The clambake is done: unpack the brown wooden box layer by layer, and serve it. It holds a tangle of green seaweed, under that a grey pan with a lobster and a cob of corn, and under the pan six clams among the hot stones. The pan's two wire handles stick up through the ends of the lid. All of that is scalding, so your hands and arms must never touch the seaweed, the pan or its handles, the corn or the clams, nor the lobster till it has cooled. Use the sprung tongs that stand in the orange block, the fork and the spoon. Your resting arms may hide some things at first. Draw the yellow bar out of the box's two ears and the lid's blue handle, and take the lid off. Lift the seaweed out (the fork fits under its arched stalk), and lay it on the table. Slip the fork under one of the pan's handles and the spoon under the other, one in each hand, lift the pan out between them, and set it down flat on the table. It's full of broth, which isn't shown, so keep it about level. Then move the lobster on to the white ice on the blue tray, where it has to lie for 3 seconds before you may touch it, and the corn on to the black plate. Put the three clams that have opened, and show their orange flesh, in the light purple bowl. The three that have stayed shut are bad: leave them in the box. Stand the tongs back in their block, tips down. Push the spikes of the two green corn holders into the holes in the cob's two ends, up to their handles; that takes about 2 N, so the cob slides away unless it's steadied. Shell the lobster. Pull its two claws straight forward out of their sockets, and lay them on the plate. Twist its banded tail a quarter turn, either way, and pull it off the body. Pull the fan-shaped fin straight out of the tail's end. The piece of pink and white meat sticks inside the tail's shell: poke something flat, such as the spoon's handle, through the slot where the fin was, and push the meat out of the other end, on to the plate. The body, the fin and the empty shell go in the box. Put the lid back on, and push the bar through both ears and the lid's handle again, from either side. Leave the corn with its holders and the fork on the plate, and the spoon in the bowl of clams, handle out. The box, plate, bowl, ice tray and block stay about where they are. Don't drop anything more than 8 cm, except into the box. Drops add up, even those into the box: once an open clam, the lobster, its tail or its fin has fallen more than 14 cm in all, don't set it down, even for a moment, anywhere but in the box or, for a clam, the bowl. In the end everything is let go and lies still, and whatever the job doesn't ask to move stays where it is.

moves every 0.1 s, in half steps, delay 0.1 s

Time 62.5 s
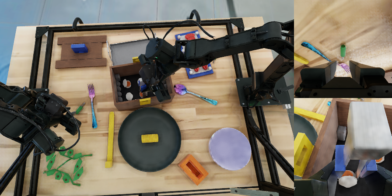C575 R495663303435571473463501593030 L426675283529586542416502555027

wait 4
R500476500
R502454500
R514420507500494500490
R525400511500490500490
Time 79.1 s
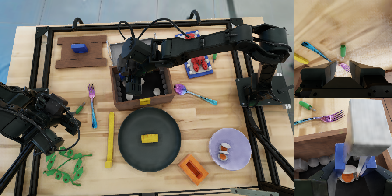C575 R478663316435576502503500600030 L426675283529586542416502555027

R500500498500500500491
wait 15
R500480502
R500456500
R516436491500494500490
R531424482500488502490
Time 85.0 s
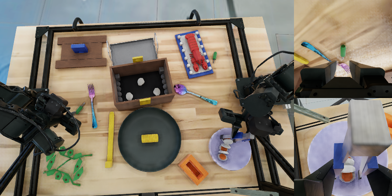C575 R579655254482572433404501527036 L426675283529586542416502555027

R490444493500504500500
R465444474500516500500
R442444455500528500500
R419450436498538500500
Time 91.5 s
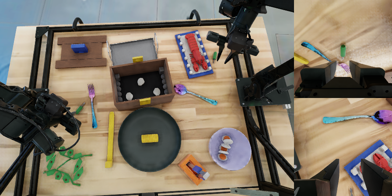C575 R576662332479583448408501538026 L426675283529586542416502555027

R527560604508484498500
R522550577504488498500
R517538559504492498500
R509520528
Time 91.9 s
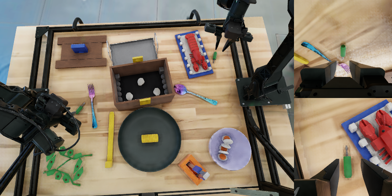C575 R581673350485585449404501530026 L426675283529586542416502555027

R503506510
hold
hold
R498522496500498500500 L504520506
R498542494502496500500 L508538508
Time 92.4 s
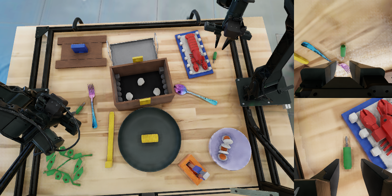C575 R581675352485585449404501529026 L426676284529586541416502555027

R497552488 L507548510
R497554490 L509548511
R499540490 L508536508
R498526494 L506524506
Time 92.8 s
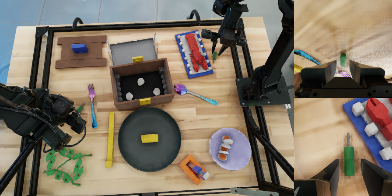C575 R581685350486586450404500527026 L429685285530586541416503555027

R498510496498498500473 L502510502500500498473
R500504498500498500473 L498504502500500500473
R500502500500500500486 L500500500500500500485
R500500498500500500487 L500500500500500500487
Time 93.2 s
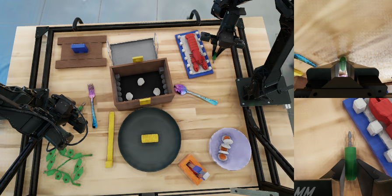C575 R581687350487585450404501526013 L428686286529586541417502555013

R500500500500500500487 L500500498500500500487
R500500500500500500487 L500500500500500500487
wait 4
R498476496 L502484498
R496452494500502500490 L504466496500502500490
R485448475500512500490 L531456484500516498490
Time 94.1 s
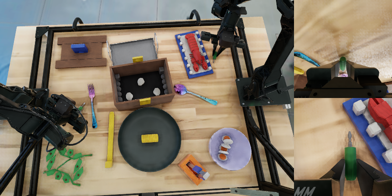C575 R580684350487585450404500526013 L429684286530586541417503555013

R472454456500522500490 L556454469500528498490
R454470422498532500490 L591460449500544498490
R439482401498540500490 L607470441502552500490
R428492384498544502490 L617480436500556498490
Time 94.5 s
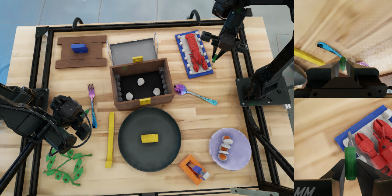C575 R574676338479586453409501542013 L441676279538586534431502572013

R426494382498546502490 L618486434500558498490
R424496378498546502490 L618492434502558498490
R424496378498546502490 L618496432502558500490
R426496374498546502490 L605498439500552500490
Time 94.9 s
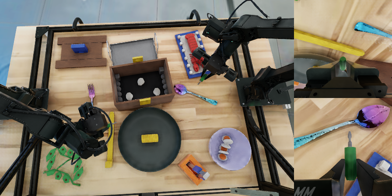C575 R559675315466586462427501568013 L465674266549586516465502594013

R428496374496546500490 L595498447500546498490
R430498376496548500490 L568510463500532498490
R428500376498548500490 L545520476502520500490
R430502376498548500490 L523536489502508500490
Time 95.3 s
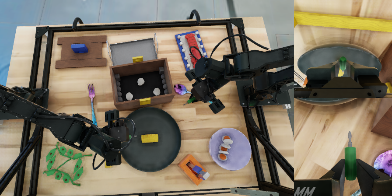C575 R545675291456586475453501588013 L481676257552586502492502600013

R428500378500548500490 L512544495
R430500384498546502490 L504530498
R434500388498544500490 L502508500
R450512417500534500490
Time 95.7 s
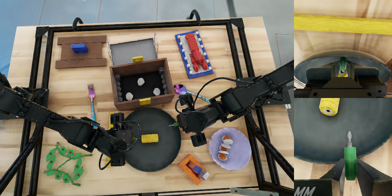C575 R531675267450586491483500599013 L484682256551586501495502600013

R463522440500524500490
R479538475500512500490
R487546487
R496532498
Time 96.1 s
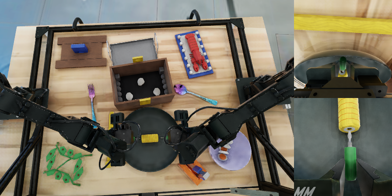C575 R524681257449586499498500600013 L484682256551586501495502600013

R500512500
hold
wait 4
R494498500500498496490 L506502498500502502490
R488498501498496492490 L512502497500500504490
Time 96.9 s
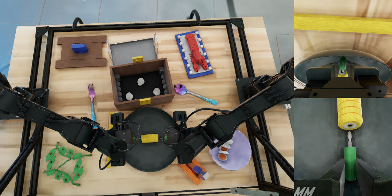C575 R524684257449586499497500600013 L484682255551586501495502600013

R482498499 L518502497
R480500499 L520500501
R480500499 L520500501
R478500501 L522500501
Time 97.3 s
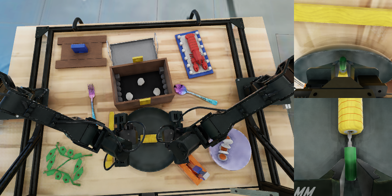C575 R520683257452588497496501600013 L487682255550587501494502600013

R480502499 L520500501
R480502499 L520500501
R488502501 L512500501
R494500500 L508498500
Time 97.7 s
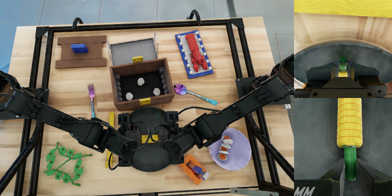C575 R517683257452588497496501600013 L490683255549587501495502600013

L504498502
L504498502
L504500502
L504500502
L504500502
L504500502
L504498502
L506498502
L504500502
L504498500
L504498502
L504500502
R498502500 L506500502
R498502502 L508498502
R498502500 L508498500
R496504502 L510496501
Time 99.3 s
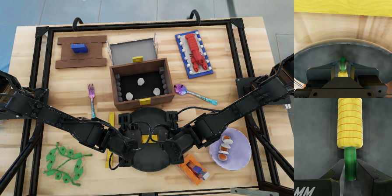C575 R517683257453588497496501600013 L490683255548587501495502600013

R496502500 L508500502
L508498502
L508498502
L508498502
R496500502 L508498502
L508498502
R498502502 L508498502
L506500502
R498502502 L506500502
R496502502 L506498502
R496502502 L506498502
L508498502
L508498502
L508498502
L508498502
R498500500500502502517 L504498502500500498517
R500500500500502502517 L500500500500500498517
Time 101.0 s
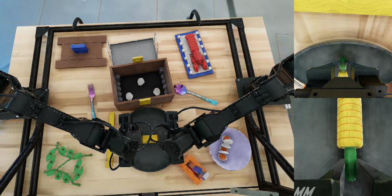C575 R517684257453588497495501600014 L491683255548588501495502600014

R504480502500500502514 L496478502500498498514
R512458501 L484458501
R521454515502494498500 L496430508
R527458527502486496500 L509414518
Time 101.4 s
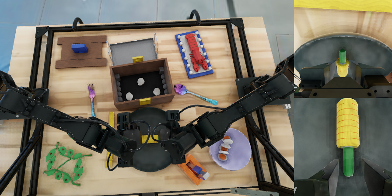C575 R518679257452588497495501600028 L490677255550587501495502600029

R545474560505468490509 L523398527
R558484585507456488509 L530392534
R567494604509446486512 L534394536
R568498610509440484508 L534396536
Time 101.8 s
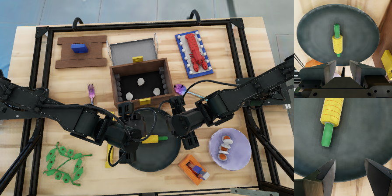C575 R527674270460591489472499596038 L495656260550587501494502600029

R566500618509438484509 L529416530
R562500621511438485505 L523438523500498500500
R556500623513440487500 L511472513
R552498625515440489500 L504494504
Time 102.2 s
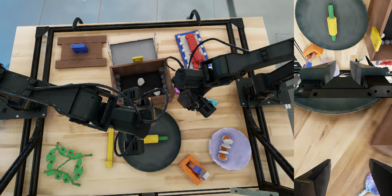C575 R542673297480596481431500572047 L501640266550586501493502600029

R545498629516440491500
R539500632518440491500
R533500634520440493500
R529500636520440495500
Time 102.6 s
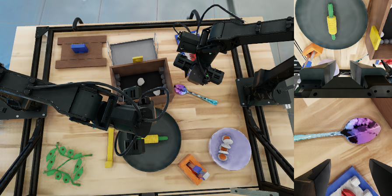C575 R549673319491598484409499542047 L501641266550587501494502600029

R523498635520440495500
R521498633520440495500
R516498621520444497500
R512498609516450499500
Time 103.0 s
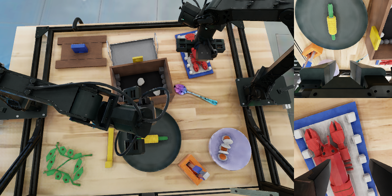C575 R554672348499600495400499496047 L501641266550587501494502600029

R510498581512464499500
R507498562510474499500
R502500532506488500500
R499500510
